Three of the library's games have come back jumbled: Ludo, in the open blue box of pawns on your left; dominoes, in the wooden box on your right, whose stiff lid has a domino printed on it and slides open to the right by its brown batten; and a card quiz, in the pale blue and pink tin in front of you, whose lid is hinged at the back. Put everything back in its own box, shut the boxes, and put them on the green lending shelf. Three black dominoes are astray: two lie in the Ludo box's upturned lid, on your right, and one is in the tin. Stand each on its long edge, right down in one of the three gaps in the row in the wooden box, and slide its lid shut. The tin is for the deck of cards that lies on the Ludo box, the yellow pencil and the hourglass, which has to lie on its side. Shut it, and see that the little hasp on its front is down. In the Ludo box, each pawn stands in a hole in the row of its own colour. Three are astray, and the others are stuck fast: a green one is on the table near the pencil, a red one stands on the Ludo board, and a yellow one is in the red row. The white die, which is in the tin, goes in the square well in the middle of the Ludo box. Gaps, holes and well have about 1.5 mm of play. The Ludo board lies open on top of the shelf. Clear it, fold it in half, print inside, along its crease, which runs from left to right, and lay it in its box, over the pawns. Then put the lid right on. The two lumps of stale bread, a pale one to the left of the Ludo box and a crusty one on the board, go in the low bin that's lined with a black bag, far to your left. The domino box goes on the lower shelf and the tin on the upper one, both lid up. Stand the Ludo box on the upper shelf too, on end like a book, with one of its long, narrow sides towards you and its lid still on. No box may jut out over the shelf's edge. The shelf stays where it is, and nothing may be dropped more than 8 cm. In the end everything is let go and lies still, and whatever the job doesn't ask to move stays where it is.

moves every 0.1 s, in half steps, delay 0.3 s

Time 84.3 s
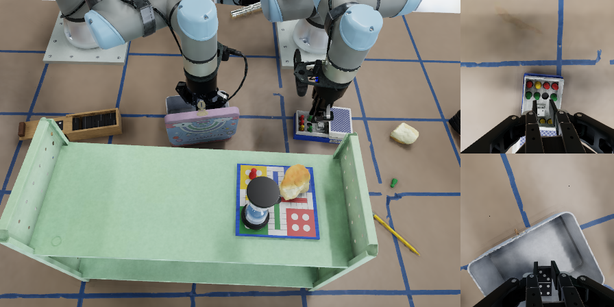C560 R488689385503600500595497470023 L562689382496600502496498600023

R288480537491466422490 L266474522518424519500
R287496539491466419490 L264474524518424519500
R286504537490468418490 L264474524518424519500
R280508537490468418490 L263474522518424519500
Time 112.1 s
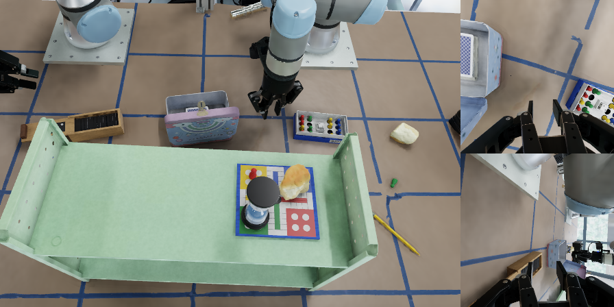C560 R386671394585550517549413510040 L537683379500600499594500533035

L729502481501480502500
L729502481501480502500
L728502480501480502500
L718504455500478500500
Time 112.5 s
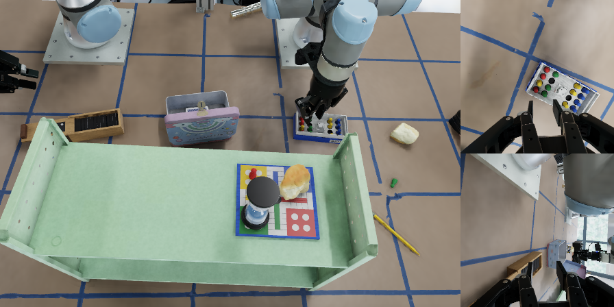C560 R386671394585550517549413510040 L565683376500600499591500541035

L709506431500478500500
L666512384500476500500
L627516346500476500500
L582522312500478500500
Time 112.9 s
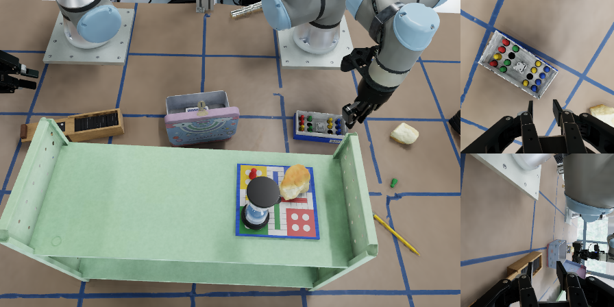C560 R386671394585550517549413510040 L592683373500600499587500548035

L549526293500478500500
L526528281503480500500
L512530277503480500500
L506530282503480500500
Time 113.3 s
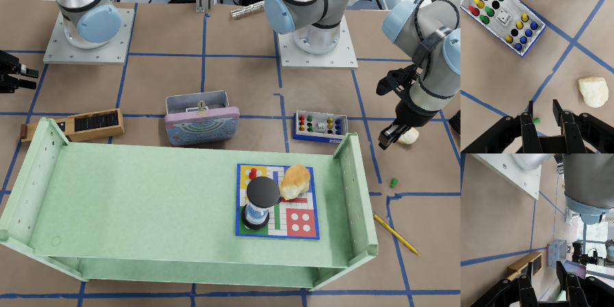C560 R386671394585550517549413510040 L609684356500600499582500557035

L502528290501482502500
L500526322500484500500
L500522351500486500500
L498516399500490500500
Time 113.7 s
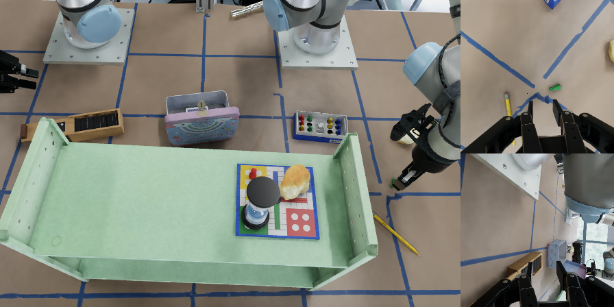C560 R386671394585550517549413510040 L611687330500600500577500564035

L498512437
L498508466
L499506483
L501504492
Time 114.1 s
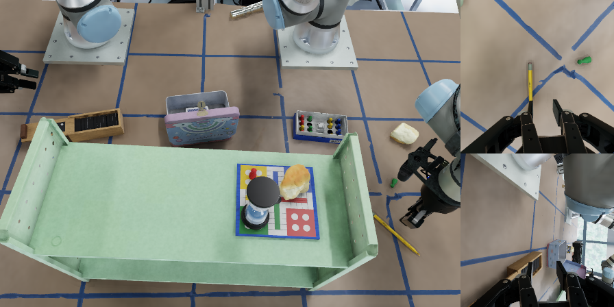C560 R386671394585550517549413510040 L611689311500600500573500568035

L500504497
hold
hold
hold
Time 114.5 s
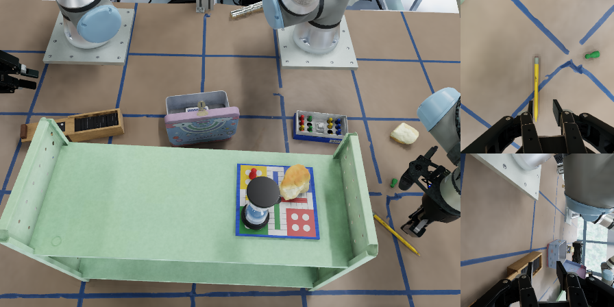C560 R386671394585550517549413510040 L611690308500600500572500569035

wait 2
L492518499
L485534494
L482550491
L482564491
L487564493
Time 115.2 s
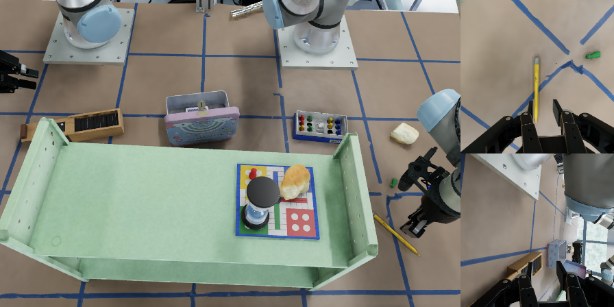C560 R386671394585550517549413510040 L611691308500600500572500569035

L492560496
L495546497
L499536498
L499522498
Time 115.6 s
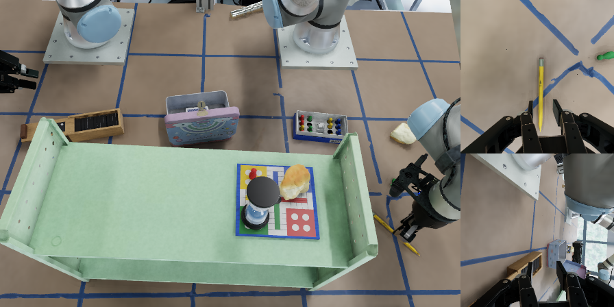C560 R386671394585550517549413510040 L609697307500600500573500569035

L499514498
L499508498500502500466
L499504498500502500466
L499504498500502500466
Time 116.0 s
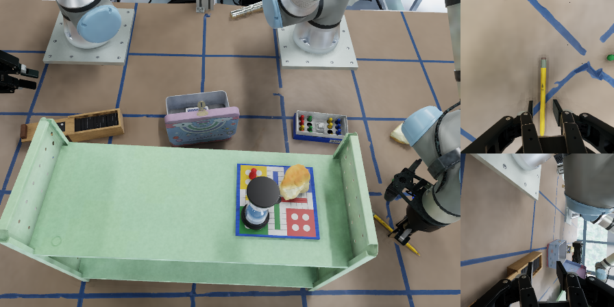C560 R386671394585550517549413510040 L609702307500600500573500569035

L500502500
L500502500500500500476
L500500500500500500491
L500500500500500500494
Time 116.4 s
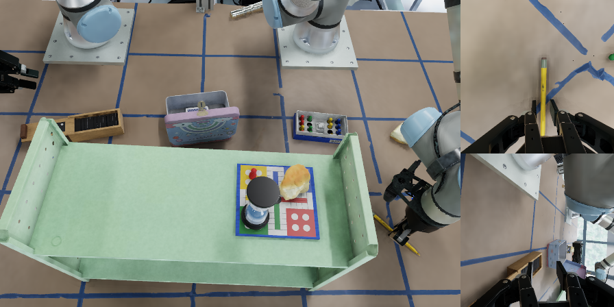C560 R386671394585550517549413510040 L609703307500600500573500568018

L500500500500500500494
L500500500500500500494
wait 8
L500472503
L500442503
L500430554500516500494
L501424600500532500494
L500430652500550500494
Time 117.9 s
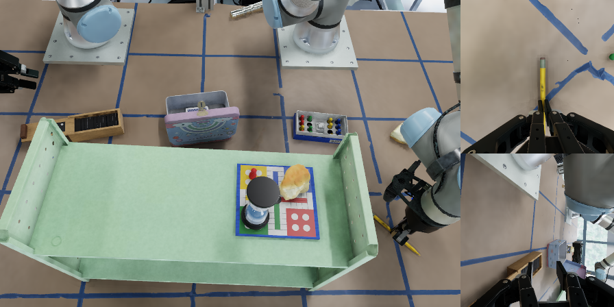C560 R386671394585550517549413510040 L609702307500600500573500568007

L499440689500562500494
L498444707500568500494
L497446719500572500494
L495448723498574501494
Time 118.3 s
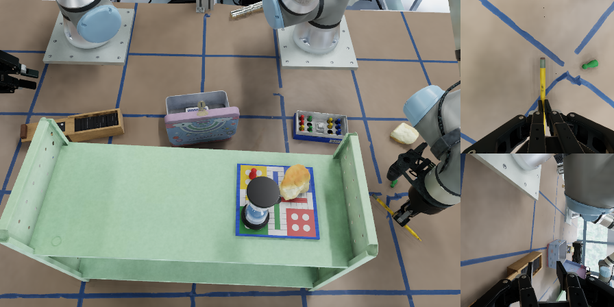C560 R386671394585550517549413510040 L609694317500600501580500559007

L492450725498574501494
L463454715497580500494
L432458705497584500494
L382468665499586498494
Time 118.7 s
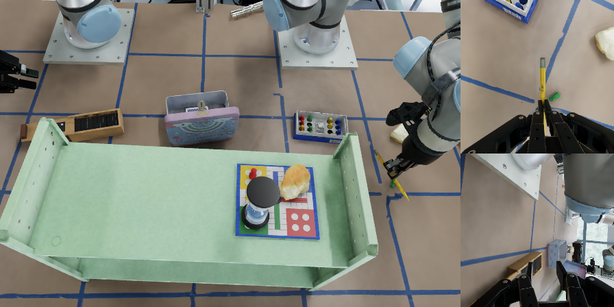C560 R386671394585550517549413510040 L608688343500600501594500533007

L343478630500586500494
L310488592500582500494
L291494566500580500494
L281496551500578500494
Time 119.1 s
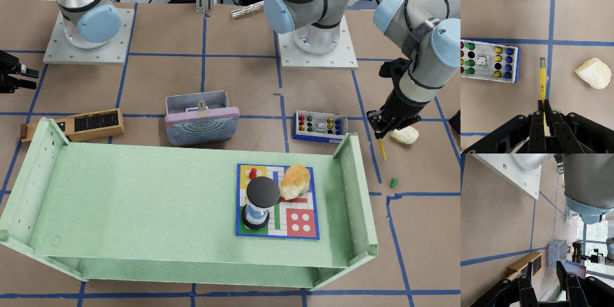C560 R386671394585550517549413510040 L601683367500600500600500500007

L277498542500576500494
L274498539500576500494
L273498537498574501494
L272498536498574501494
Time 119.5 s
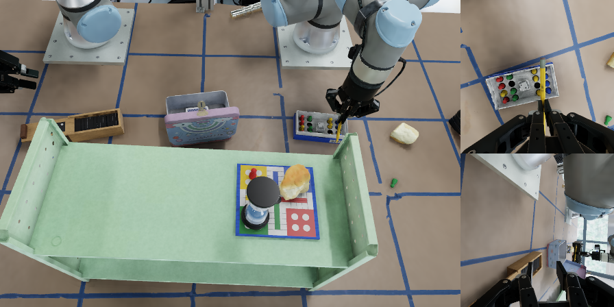C560 R386671394585550517549413510040 L577682376500600500594500466007

L270496534497574500494
L269496533497574500494
L269496533497574500494
L269498533500576500494
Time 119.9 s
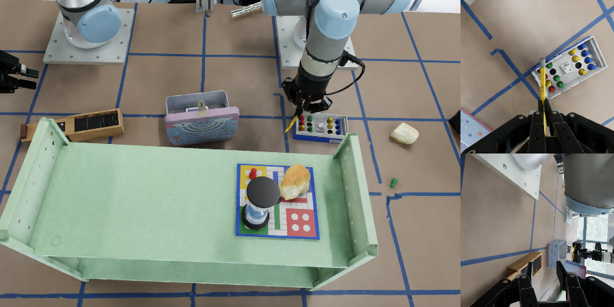C560 R386671394585550517549413510040 L549682380500600501579501439007

L267498534500576500494
L281498531500570500494
L293498531500566500494
L321498527500556500494
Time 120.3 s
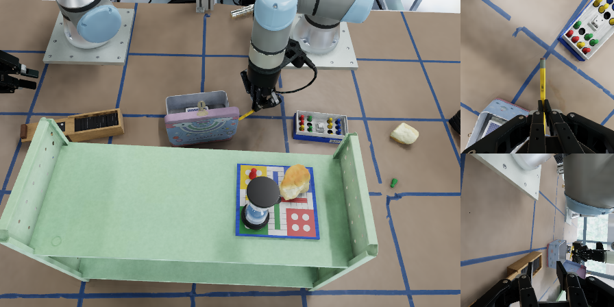C560 R386671394585550517549413510040 L522682384500600500556500417007

L346498522498550501494
L392498516498534501494
L431498510498522501494
L461498506500512500494
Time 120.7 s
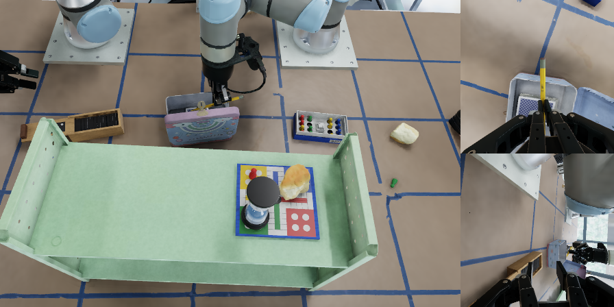C560 R386671394585550517549413510040 L497682388500600500531500405007

L481498502500506500494
L490498500
L494498499
hold
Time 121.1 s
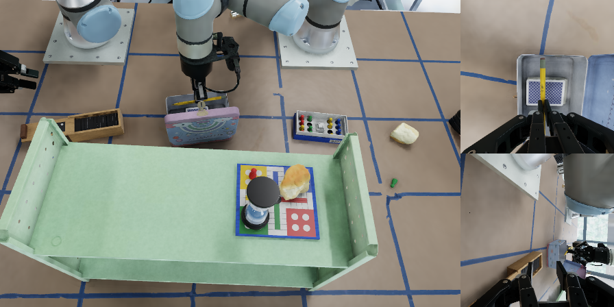C560 R386671394585550517549413510040 L487682389500600500520500402007

hold
hold
hold
hold
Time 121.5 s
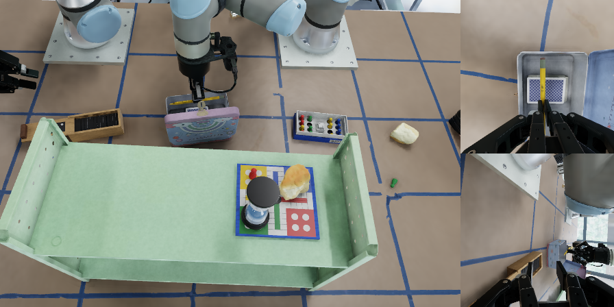C560 R386671394585550517549413510040 L486682389500600500519500402007

L506520501
L507542502500502500494
L507570502
L507592502
L504590502
L504584502
L501560502
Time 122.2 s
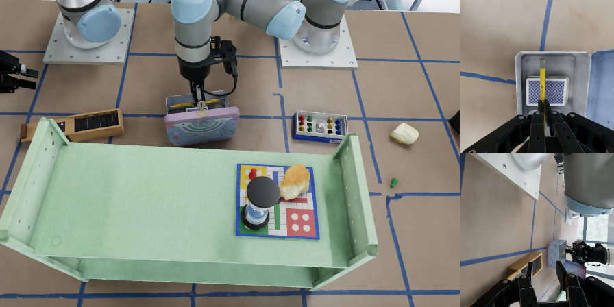C560 R386671394585550517549413510040 L486685389500600500519500402007

L501540502
L501522502500500500514
L501512502500500500509
L501506502500500500509
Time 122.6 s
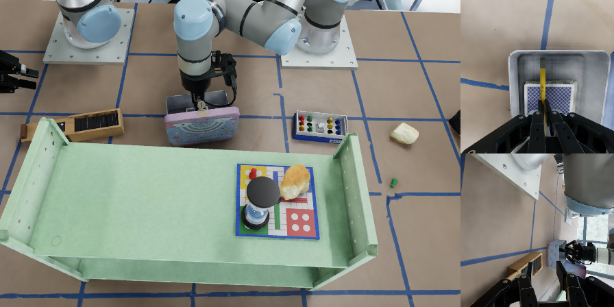C560 R386671394585550517549413510040 L486695389500600500518500402007

L501504502500500500509
hold
hold
hold
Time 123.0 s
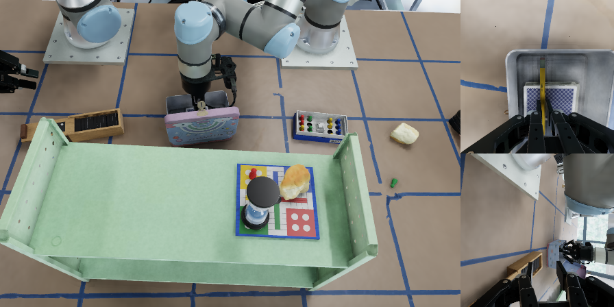C560 R386671394585550517549413510040 L486697389500600500518500402015

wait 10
L500470500
L500442500
L501398507497504497540
L500364516494508492540
L511340504480532475540
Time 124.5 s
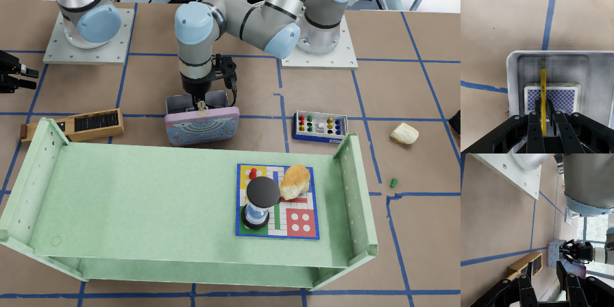C560 R386671394585550517549413510040 L487697390500600500518500402016

L522324492466554458540
L537328441456570446540
L548336397451578439530
L558346358447580438516
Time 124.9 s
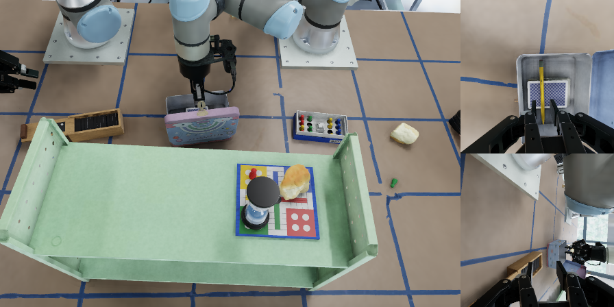C560 R386671394585550517549413510040 L487682390504600497513496401033

L560354333448580436515
L561358322448580436509
L561360314450580438500
L562362313450578438500
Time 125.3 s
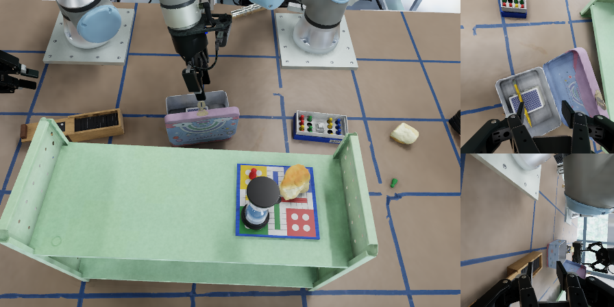C560 R386671394585550517549413510040 L492663380522594473480478405065

L564364312450578438500
L565366313448576436500
L566368315448576436500
L566368315448576436500
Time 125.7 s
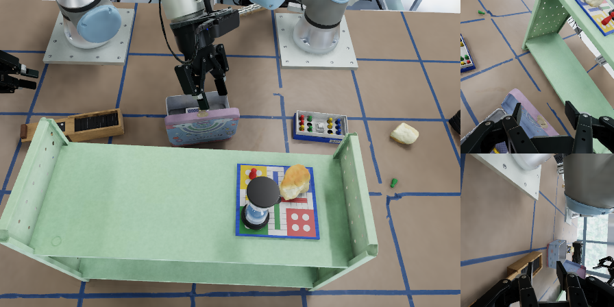C560 R386671394585550517549413510040 L499646357530578445443468424071

L568368317448576436500
L564372325450574438500
L560378333451570439500
L552394355457560447500
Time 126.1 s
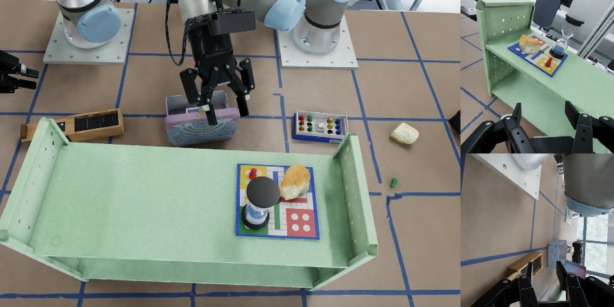C560 R386671394585550517549413510040 L506630334525556421415473454071

L544408377464552455500
L530434414474536467500
L518458446484524480500
L510478471491512489500
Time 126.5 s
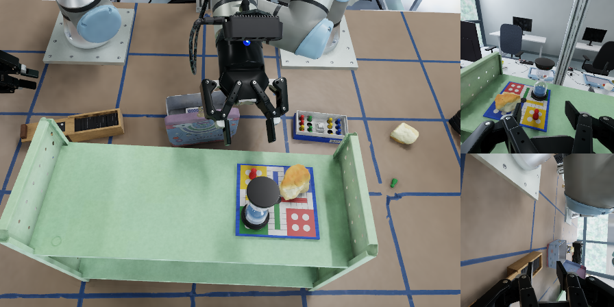C560 R386671394585550517549413510040 L513616314510535407402490486071

L504490486495506494500
L502496493
hold
hold
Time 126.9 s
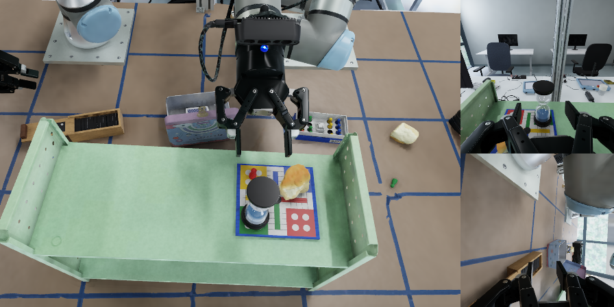C560 R386671394585550517549413510040 L516610306502527404400499498071

hold
hold
hold
L496518483
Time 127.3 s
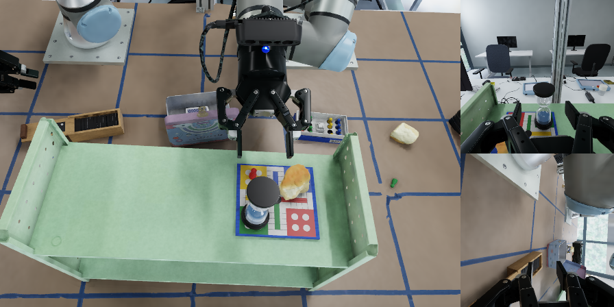C560 R386671394585550517549413510040 L516609305501526403400501499071

L492534465
L492540445
L494542433
L495536427
L498530427
L499520444
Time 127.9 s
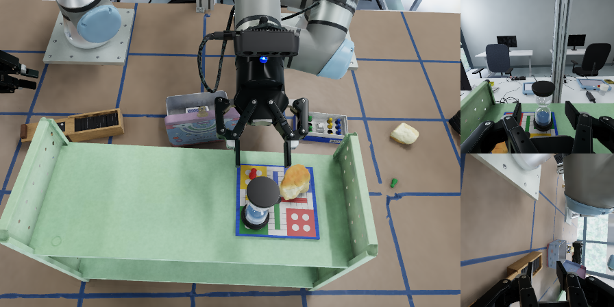C560 R386671394585550517549413510040 L516612302501526403400501499071

L500512462
L501506479501500502460
L500502490501500502460
L501502494501500502460
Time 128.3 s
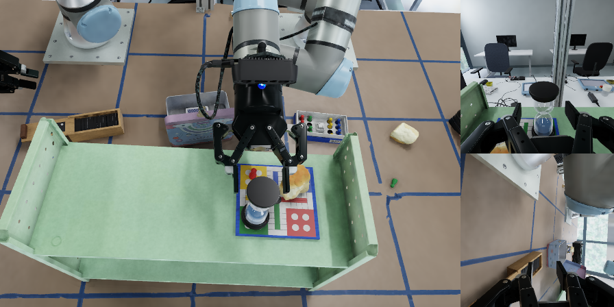C560 R386671394585550517549413510040 L515616293501526403400501499071

hold
L500500500500500500460
L500500503500500500460
L500500503500500500465
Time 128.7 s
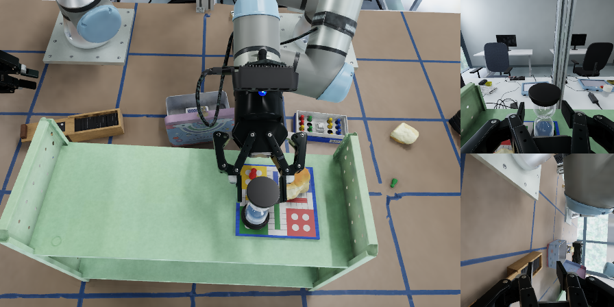C560 R386671394585550517549413510040 L515616291501526403400500499054

L500500503500500500465
L500500503500500500465
hold
hold
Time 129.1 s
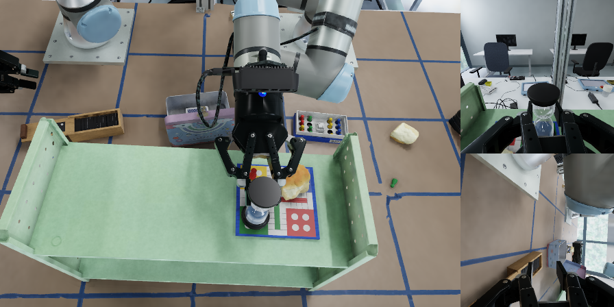C560 R386671394585550517549413510040 L515617291501526404400500499036

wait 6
L498470501
L500442503
L486426553512496521490
L474414601524492540490
L461428652537486558490
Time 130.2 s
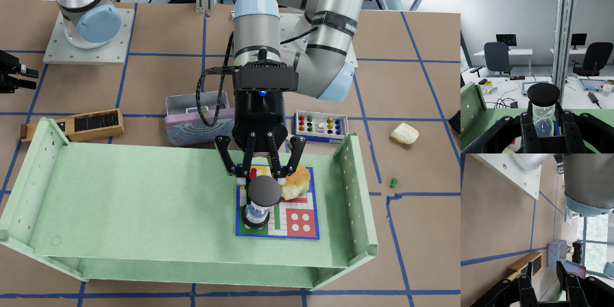C560 R386671394585550517549413510040 L515616292501527404400500499036

L451444691547480570490
L448464715552472574490
L445478727556468576490
L444490733558464574490
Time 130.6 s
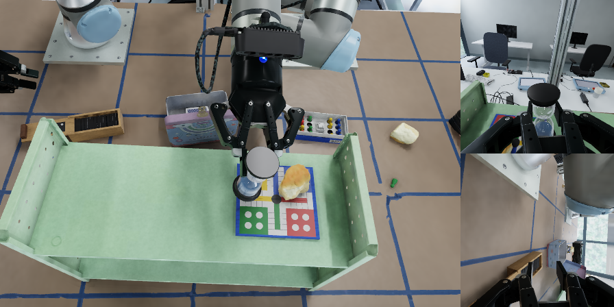C560 R386671394585550517549413510040 L512607301499535406401487496036

L444496736560462575490
L445514735562456573490
L446530732565454574490
L452576708568444571490
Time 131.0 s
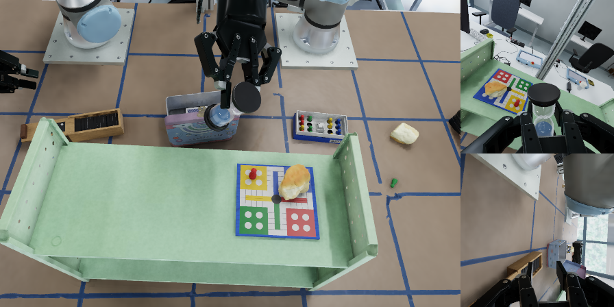C560 R386671394585550517549413510040 L505604328496555416411459478036

L456618685571438566490
L466662646572434557490
L474692614572432550490
L481710590571430543490
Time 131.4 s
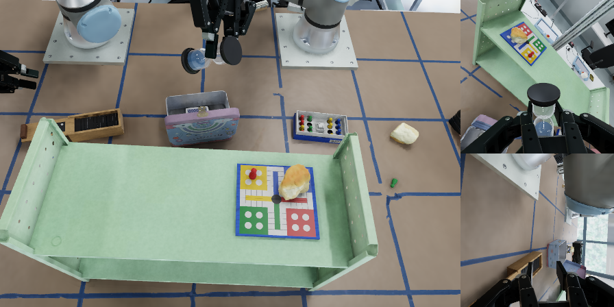C560 R386671394585550517549413510040 L498608355490573433433445450036

L484722575570430539490
L484728567570432536490
L485732564570432536490
L485724561566434534490
